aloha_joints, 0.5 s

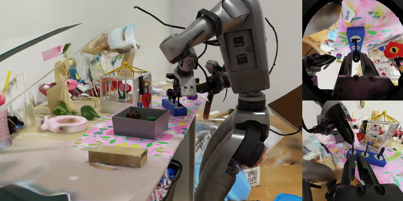R joints 10 -45 52 16 17 -61 0, 125 -88 78, 68 72 -14, 73 -68 1, 7. L joints -62 46 -80 -32 93 -44 -35, 176 -25 78, 25 -50 -83, 89 45 0, 17. Camera -66 1226 368, 26 -94 -24, -96 -26 0
[-1.087, 0.803, -1.394, -0.553, 1.626, -0.772, -0.615, 0.21, 0.182, -0.780, 0.912, 0.281, 0.289, -1.060, 0.009, 0.08]

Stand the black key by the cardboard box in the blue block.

[-1.074, 0.796, -1.404, -0.538, 1.657, -0.761, -0.597, 0.00, 0.182, -0.780, 0.912, 0.281, 0.289, -1.060, 0.009, 0.08]
